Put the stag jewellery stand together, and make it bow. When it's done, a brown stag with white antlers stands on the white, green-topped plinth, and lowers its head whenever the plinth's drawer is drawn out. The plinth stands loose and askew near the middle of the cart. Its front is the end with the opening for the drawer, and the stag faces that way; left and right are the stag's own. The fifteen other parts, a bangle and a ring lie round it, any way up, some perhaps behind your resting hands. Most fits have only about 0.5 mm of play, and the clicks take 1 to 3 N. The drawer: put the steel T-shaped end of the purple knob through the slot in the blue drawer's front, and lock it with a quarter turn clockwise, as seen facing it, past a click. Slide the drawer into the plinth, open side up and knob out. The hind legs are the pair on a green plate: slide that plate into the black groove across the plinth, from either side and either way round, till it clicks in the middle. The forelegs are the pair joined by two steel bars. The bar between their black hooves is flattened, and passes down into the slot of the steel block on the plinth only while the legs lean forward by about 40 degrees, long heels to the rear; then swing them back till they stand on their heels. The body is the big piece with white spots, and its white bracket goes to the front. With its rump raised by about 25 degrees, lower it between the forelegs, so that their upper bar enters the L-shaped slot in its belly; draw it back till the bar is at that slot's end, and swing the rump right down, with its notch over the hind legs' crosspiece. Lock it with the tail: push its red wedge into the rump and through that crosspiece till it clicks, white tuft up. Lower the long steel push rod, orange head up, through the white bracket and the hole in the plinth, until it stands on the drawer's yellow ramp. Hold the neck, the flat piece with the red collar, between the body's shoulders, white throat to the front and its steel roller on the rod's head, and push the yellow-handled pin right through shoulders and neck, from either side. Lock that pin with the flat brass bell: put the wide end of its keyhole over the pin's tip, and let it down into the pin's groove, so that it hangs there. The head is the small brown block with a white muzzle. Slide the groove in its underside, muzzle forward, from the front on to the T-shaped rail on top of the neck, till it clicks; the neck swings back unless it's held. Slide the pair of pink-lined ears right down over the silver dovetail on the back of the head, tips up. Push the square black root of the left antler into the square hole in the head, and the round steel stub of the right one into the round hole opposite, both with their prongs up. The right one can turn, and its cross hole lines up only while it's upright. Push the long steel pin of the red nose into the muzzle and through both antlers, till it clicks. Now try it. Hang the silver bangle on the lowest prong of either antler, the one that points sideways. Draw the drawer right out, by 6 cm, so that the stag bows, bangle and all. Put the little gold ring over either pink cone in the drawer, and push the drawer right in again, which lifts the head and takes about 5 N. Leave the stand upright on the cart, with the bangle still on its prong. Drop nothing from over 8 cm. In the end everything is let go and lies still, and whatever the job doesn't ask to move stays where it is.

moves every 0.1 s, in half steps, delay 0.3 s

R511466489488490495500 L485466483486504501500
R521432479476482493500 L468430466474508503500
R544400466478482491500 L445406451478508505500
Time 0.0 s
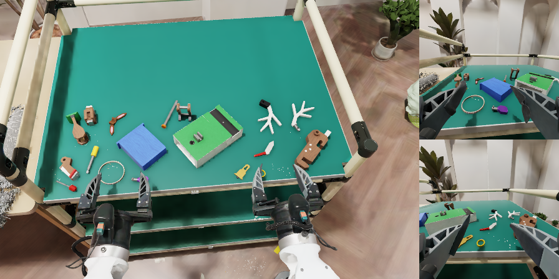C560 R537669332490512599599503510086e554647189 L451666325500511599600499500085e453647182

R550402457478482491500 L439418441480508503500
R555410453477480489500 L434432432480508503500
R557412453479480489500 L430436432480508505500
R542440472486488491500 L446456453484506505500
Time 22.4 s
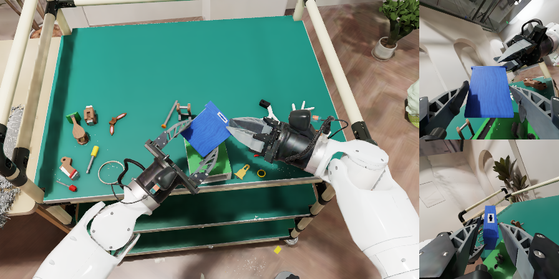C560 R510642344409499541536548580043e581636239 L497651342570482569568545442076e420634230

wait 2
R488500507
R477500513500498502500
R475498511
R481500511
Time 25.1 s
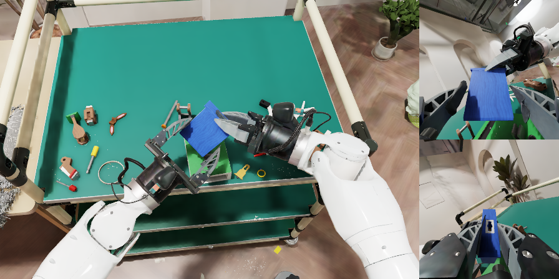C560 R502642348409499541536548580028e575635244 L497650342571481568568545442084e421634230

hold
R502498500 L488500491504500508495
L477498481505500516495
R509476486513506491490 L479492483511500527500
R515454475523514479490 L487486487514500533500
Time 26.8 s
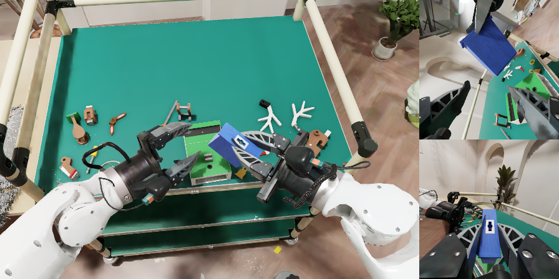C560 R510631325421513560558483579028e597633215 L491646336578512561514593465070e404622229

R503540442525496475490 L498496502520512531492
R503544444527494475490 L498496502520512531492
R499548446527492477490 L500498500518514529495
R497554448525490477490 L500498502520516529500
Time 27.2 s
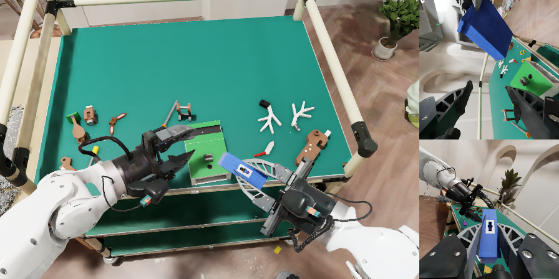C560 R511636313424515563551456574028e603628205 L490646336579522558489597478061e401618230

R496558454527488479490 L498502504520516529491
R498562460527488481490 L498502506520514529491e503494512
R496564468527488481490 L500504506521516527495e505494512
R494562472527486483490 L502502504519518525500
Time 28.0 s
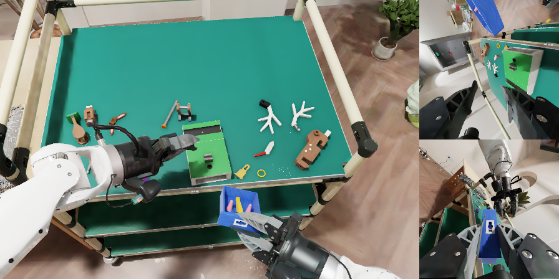C560 R510657296418513556521416549028e605625197 L490649336578541548448584513045e401613236

R487554513530484492490 L506508506519522523490
R485552519530484494490 L506512504519522525490
R482548529532484494490 L506510508519522525495
R482548535532484494490 L508510506517524523500
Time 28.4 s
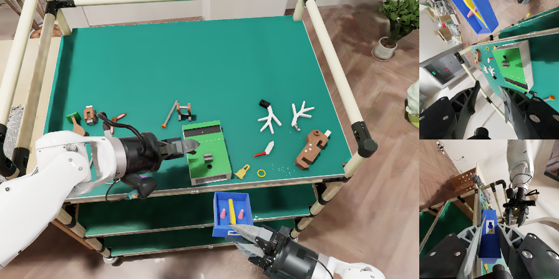C560 R507669294413508548508405530028e600631201 L491651336576549543437570533036e403610240

R484538539526486495490 L506512506517526521500
R486530537522488497490 L506514506517526521500
R493516524512494499490 L506516506517526523500
R497508512 L508514506517526523500
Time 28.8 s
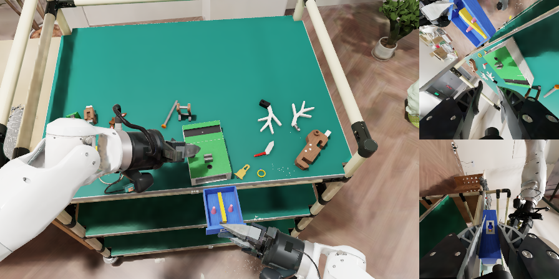C560 R503678299407502538501400507028e592638211 L492655337574557536434553553029e405606245

L508516506517526521500
L508516506517528519500
L508518504515530521500
Re507494510 L508518506515528521500
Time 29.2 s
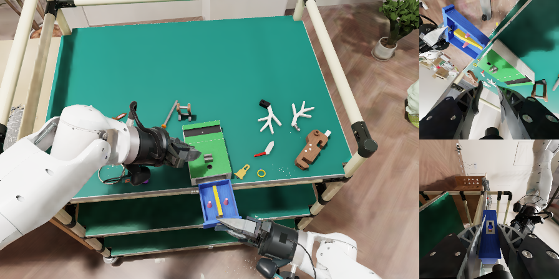C560 R502681303406500534500400500028e588639219 L493659337570565530439535571029e409602251

Re507494510 L508518506515530519500
L508520504513532519500
L508518506511528517500
L508514506509524513500
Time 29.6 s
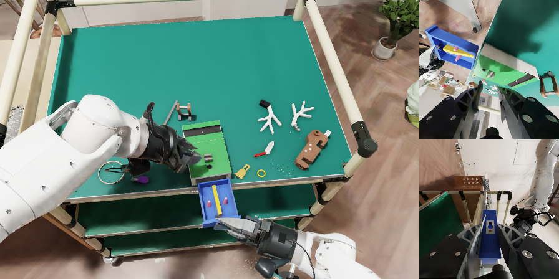C560 R502681303406500535500400500028e588639220 L494663338566572522452518586029e414598257

L504512504507520510500
L504512504507518510500
L506512504505518510500
L506510502506518508500
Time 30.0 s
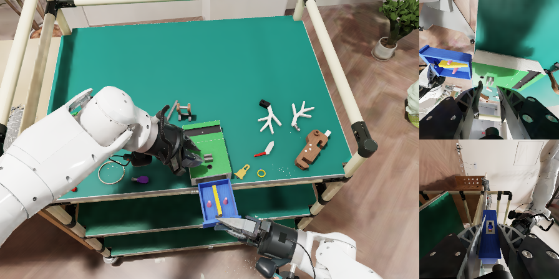C560 R502681303406500534500400500028e588638220 L495667338562577515469507595029e420595262

L506508504506516506500
L502504502504508504500
hold
hold
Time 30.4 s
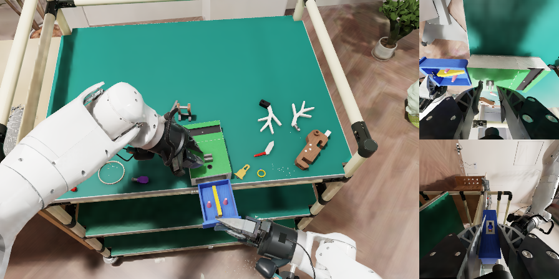C560 R502681303406500534500400500028e589638220 L496670338558580510481501598029e425594264

hold
hold
hold
hold
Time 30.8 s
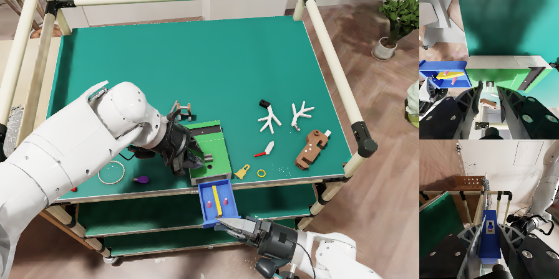C560 R502681303406500534500400500028e589638220 L496670338558581510483500599029e427594265

hold
R500500504 L506506502
R498500508 L512512503
R494500508502498502490 L514516503
R492500506 L512516501
R496500504 L508510500
L508510498
R496500500 L510514501
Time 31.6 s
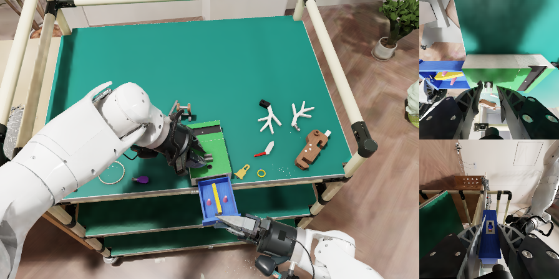C560 R502681305406499534501400499028e588639221 L498672339558581510483499599029e429595265

R496500502 L510516499
L508510498498500500471
L504504498498500500471
L502502500500500500484
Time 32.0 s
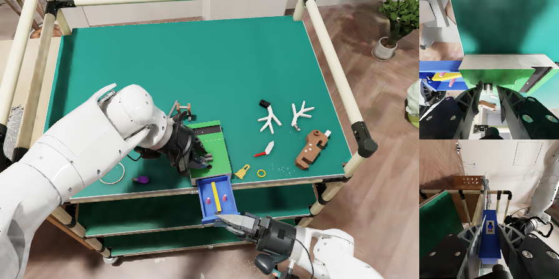C560 R501681305406499534501400499028e587639222 L499674340558581510483499599029e431596266

L502502498500500498483
L502502498500500498483
hold
hold
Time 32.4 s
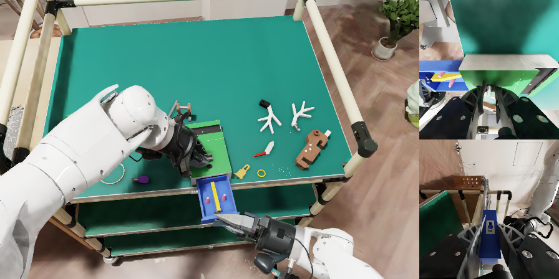C560 R501681305406499534501400499028e587639222 L500674340557581510483500599017e431596266

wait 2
R500500502
R498500504
R498498506
R498500506
R499500510
R499500512
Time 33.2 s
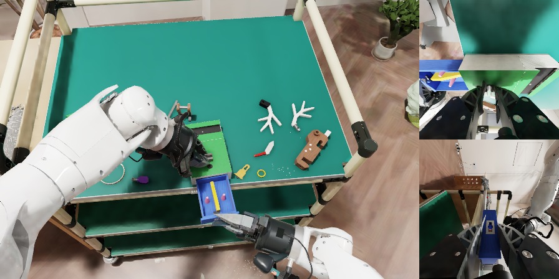C560 R501681306406499534501400499028e587639223 L500674340558581510483500599017e431596266

R497500514
R497500514
R500500508
hold
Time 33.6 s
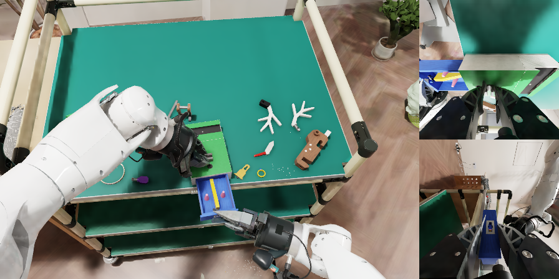C560 R500681308406499534501400499028e586639224 L500674340558581510483500599017e431596266

hold
hold
R497500512
R497500526
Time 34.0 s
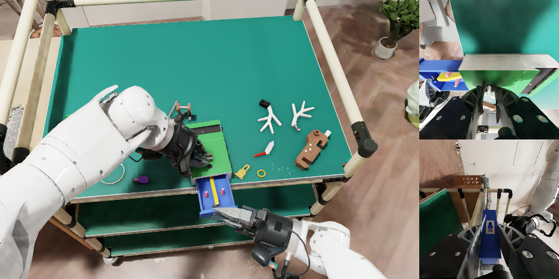C560 R500681309406499534501400499028e585639226 L500674340558581510483500599017e431596266

R497500522
R497500520
R497500520
R497500520
R499500512
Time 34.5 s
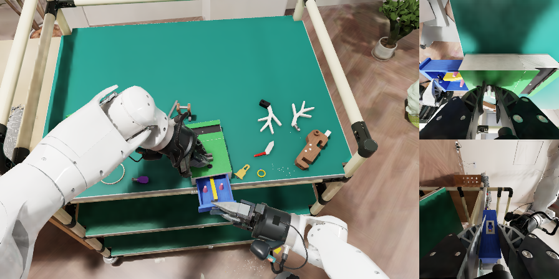C560 R499681313406499534501400499028e583639229 L500674340558581510483500599017e431596266

R499500510e501492516
R497500512e501492520
R497500516
R497500518
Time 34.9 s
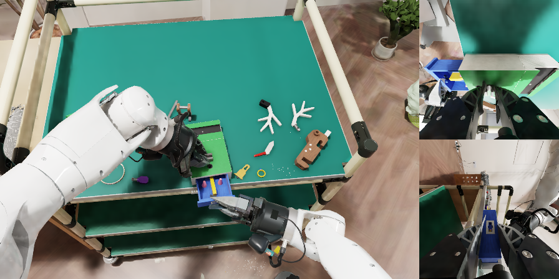C560 R499681315406499534501400499028e581639232 L500674340558581510483500599017e431596266

R499500514
R500500506
hold
hold
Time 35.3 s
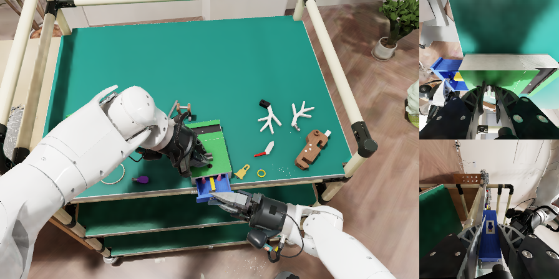C560 R498681318406499534501400499028e580638235 L500674340558581511483500598017e431596266

hold
R500500502500500500514 L500502498498500500514
R500500502500500500513 L500502498498500500513
R500500500500500500511 L500500498500500502510
L498496506
L496496506
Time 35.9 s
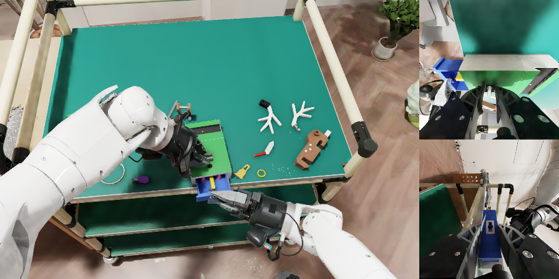C560 R498681319406499534501400499034e580638235 L500675339558581510483500599023e431596266

L496496506
L498496506
R515500485 L478476501502504502505
R528500471 L458456496502508506505
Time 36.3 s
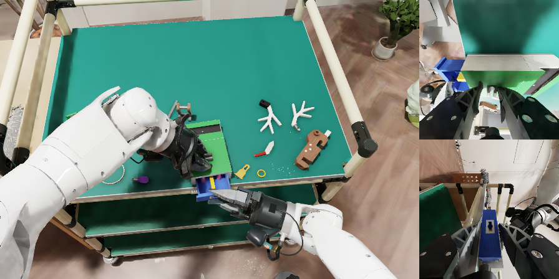C560 R498681319406499534501400499040e580638235 L500675339558581510483500599028e431596266

R523502479 L466462500502504506500
R508500494 L462474494502506506500
R502496502 L445482485502510508500
R502498504 L434480490504508508500
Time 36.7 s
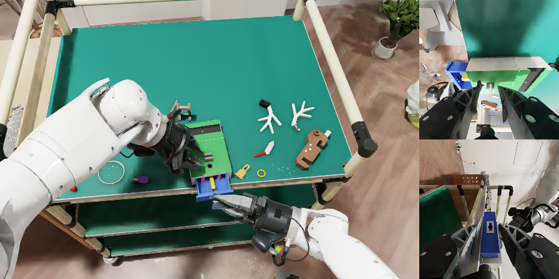C560 R501681315406499533501400500040e583638233 L495670339556583509486499599033e427593265

R502498504 L437486487502508508508
L433494484502508508508
Re508492508 L435496486502508508505
Re508492508 L435500484502508508500
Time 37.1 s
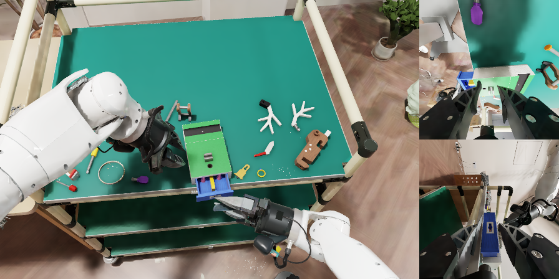C560 R502681315406499533501400499040e584637232 L484666336552585506492498600034e421588263

R500502496 L439504485502508508500
R500502498 L445506487502506508500
L464504492500504504500
L474510493500506504500
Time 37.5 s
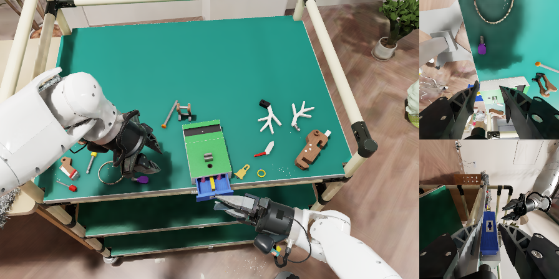C560 R502681315406499534501400499040e584637233 L471666333547588504498496600041e415586261

L476518495502506506500
L478520495502506508500
L484516495500506506500
L488512495
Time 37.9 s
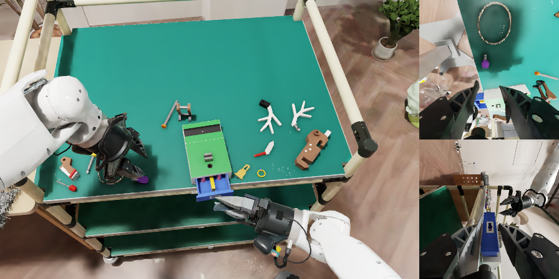C560 R502681315406499533501400499040e584637233 L463668332543590503503496600041e413585259

L492512496500504504500
L490514495
L492512496500504504500
L492512496
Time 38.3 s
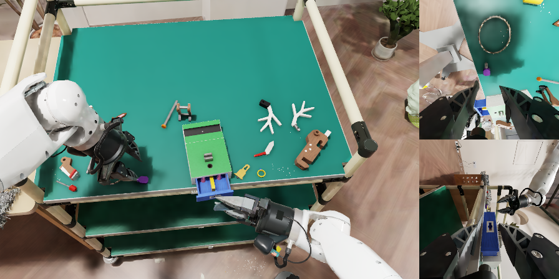C560 R502681315406499533501400499040e585637233 L460671331540592502506495600041e413585259

Re506494508 L498508498
Re506494508 L500504498
hold
hold
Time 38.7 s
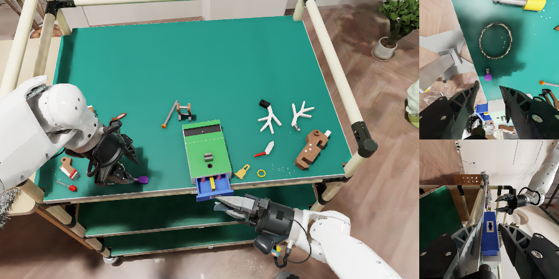C560 R502681315406499534501400499040e585636233 L458673330538593501508495600041e413585259

hold
hold
hold
hold
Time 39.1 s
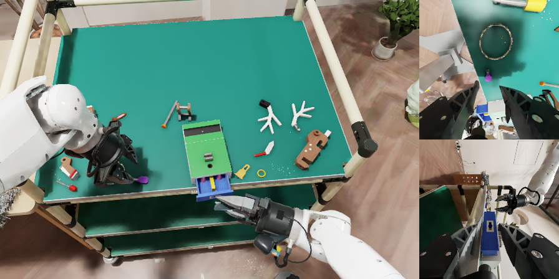C560 R502681315406499533501400499040e585636234 L458673330538593501508495600041e413586259

hold
hold
hold
hold
